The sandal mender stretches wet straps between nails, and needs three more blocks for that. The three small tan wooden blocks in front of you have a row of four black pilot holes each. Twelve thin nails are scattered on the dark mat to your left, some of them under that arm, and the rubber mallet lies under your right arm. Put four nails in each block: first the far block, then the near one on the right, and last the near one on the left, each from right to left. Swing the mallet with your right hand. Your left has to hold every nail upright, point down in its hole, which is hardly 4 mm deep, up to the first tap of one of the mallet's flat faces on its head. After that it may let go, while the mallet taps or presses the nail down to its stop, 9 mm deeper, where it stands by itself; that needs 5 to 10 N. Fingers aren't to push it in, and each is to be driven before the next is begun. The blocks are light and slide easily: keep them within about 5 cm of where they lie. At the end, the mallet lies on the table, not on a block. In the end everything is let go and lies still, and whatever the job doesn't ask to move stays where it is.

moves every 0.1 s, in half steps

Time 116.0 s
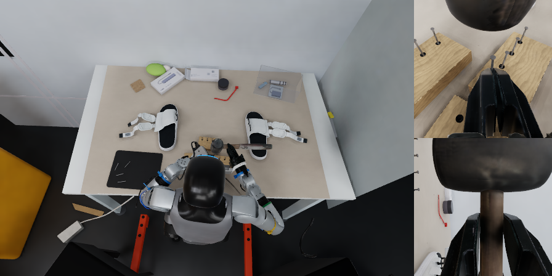C561 R524722367456485588506401486020e566728285 L510746364581538545550498413001e443734314

L502494500
hold
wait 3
R500504500498500500490 L500504500
R500508500496500498490 L498508500
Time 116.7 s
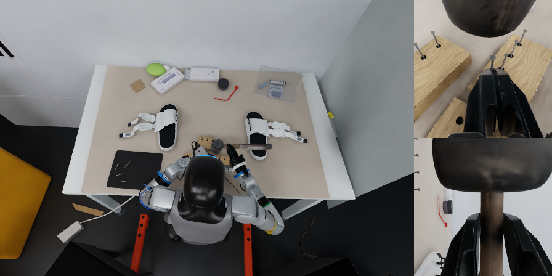C561 R524722367456485588505401486020e566728285 L510745364581537545549499413001e443734314

R500510502494500499490 L498512500
R500510502494500499490 L498514500
R500510502494500499490 L498516500
R500510500494500499490 L498514500
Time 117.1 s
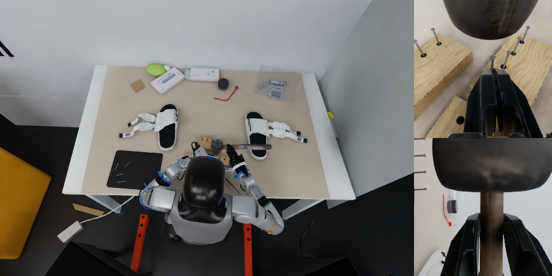C561 R524724368455489589504401489020e566728286 L510747364581537546550499413001e443734313

R500506500 L498512498
L498510498
L498508498
L498506498
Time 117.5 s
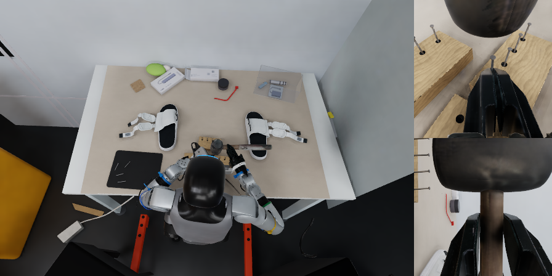C561 R524724368456490589504400491020e566728286 L510748364581537546550499413001e443735313

L498506498
L498504498
L498504498
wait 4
R500502500 L500502500
R500504500498500498490 L502502500
R500512500494500497490
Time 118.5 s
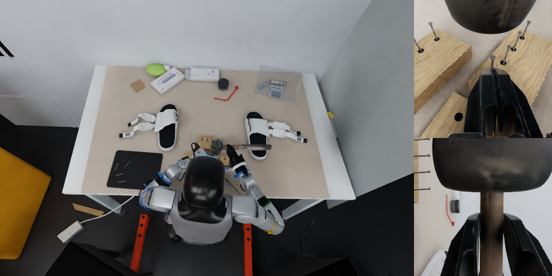C561 R524725368455491589503400492020e566728286 L510748364581537545550498413001e443735312

R500520502489502495490
R498528500483500492490
R498536500481500490490
R500540498477500488490
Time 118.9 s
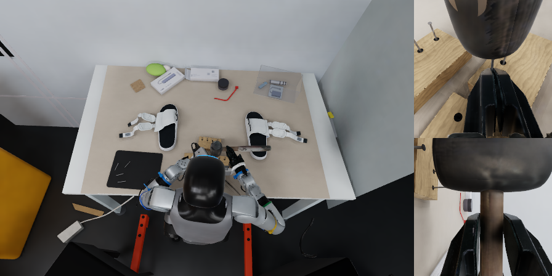C561 R524730368455502589498400502020e567727286 L510749364581537546550498413001e443735312

R502542498477500488490
R502528500483500492490
R500520500489500495490
R502518498492502497490
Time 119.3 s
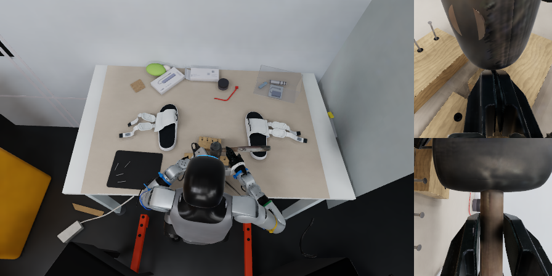C561 R524732368455508589495400507020e567727287 L510749364581537546550498413001e443735312

R502518498494502499490
R502516498494500499490
R502518498494500499490
R504516498494500497490
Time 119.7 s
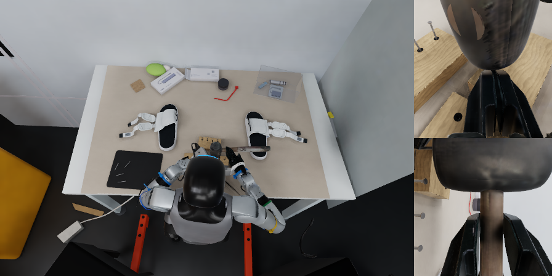C561 R524732368456508589496400507020e567727287 L510749364581538546550498413001e443735312

R504514498494500497490
R504512498
R504512498
R504510500
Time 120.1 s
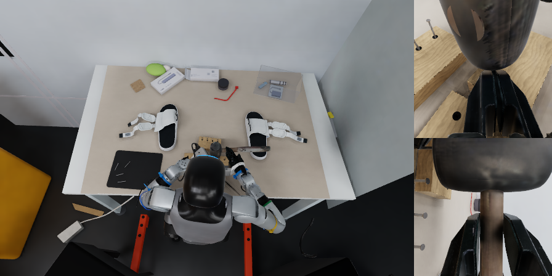C561 R524733368455509589496400508020e567727287 L510749364581538545550498413001e443735312

R504508500 L500496502
R502506500 L500496502
R502506500 L500496502
R502506500 L500496502
R502504500 L500496502
L500496502
L500496502502500498516
L500496502502500498516
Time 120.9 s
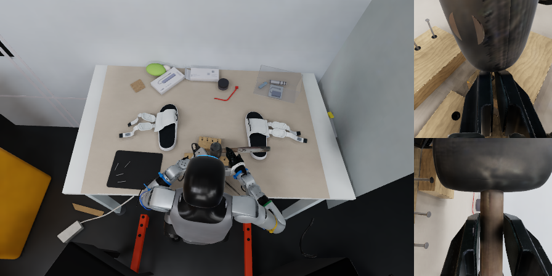C561 R524733368455511589495401509020e567727287 L510749363581538545549498413004e443735312

L500498502502500500512
R496496498
R496496498
R498496498
R498496498
R498500498 L489498495513504505500
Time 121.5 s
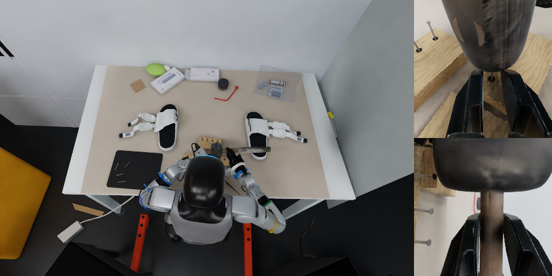C561 R525734368456511589495401510020e567727286 L510749364581537546549499413016e442734312

R498502498498500500490 L479496490523508510500
R498514498492500497490 L451492477546518519500
R500524496487500493490 L432494467559526528500
R502530496483500492490 L412490465568530537500
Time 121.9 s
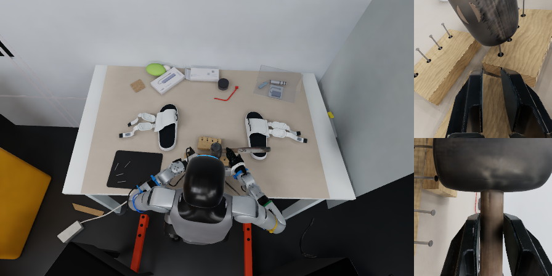C561 R524734368456513589494401512020e567727287 L500747361581535548539530413016e432728307

R503538494479500490490 L408482469568532539500
R503536494481500492490 L391482477565532546500
R503532494485500493490 L381484480563532548500
R503532492485500495490 L368488487560530554500
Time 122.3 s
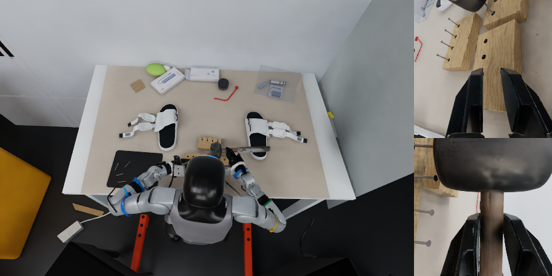C561 R524734368456515589493401513020e568726287 L481744356580539546508568427016e421712300

R503532492485500495490 L361486494558530556500
R502516496496500498490 L353488501555532561500
R500498498504500504490 L348490506551532563500
R500480500515500509490 L346494510545532566500
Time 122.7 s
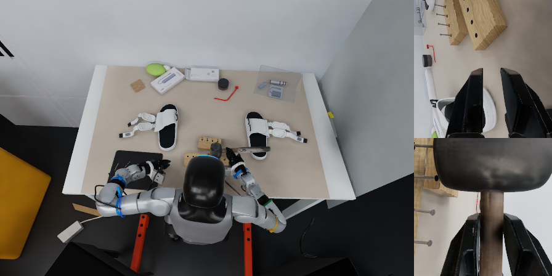C561 R524734368456514589494401512020e568726287 L458742354574552544468583455016e417698297

R498464502525500511490 L344496510541532568500e500490498
R498460504525500511490 L354500511535530567500e501500506
R498454504525500511490 L364508506529528563500
R496456504521500508490 L368512506523530566500
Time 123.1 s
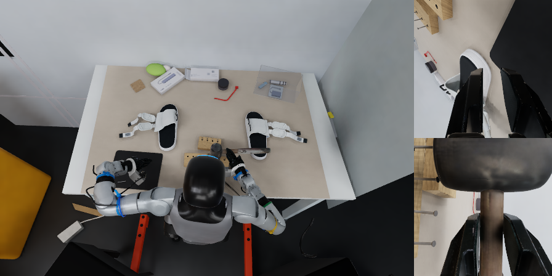C561 R524734367456509589496400508020e567727285 L437742354562566542433573484016e417697298

R496456502519500508490 L368512508523534570500
R492462499515500505490 L374514509524542572500
R487464495513500505490 L384514510525548570500
R485466491510500503490 L402518506521552568500
